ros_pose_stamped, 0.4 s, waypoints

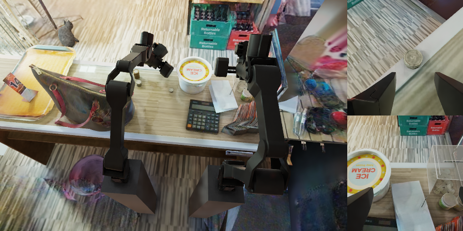R 353 -209 289, 77 1 -64, 1 -100 -1, 86. L 562 84 51, 46 -46 -75, -69 -72 1, 37. Camera -183 -9 833, 50 3 -87, 7 -100 1
right_pose: {position: {x: 0.3526, y: -0.2087, z: 0.2891}, orientation: {x: -0.906, y: 0.000, z: -0.424, w: 0.007}}
right_gripper: {position: 0.0860}
left_pose: {position: {x: 0.5622, y: 0.0838, z: 0.0507}, orientation: {x: 0.869, y: -0.348, z: 0.323, w: 0.137}}
left_gripper: {position: 0.0374}

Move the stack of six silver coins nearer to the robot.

right_pose: {position: {x: 0.3526, y: -0.2087, z: 0.2891}, orientation: {x: -0.906, y: 0.000, z: -0.423, w: 0.007}}
left_pose: {position: {x: 0.5641, y: 0.0835, z: 0.0427}, orientation: {x: 0.869, y: -0.351, z: 0.322, w: 0.138}}
left_gripper: {position: 0.0379}
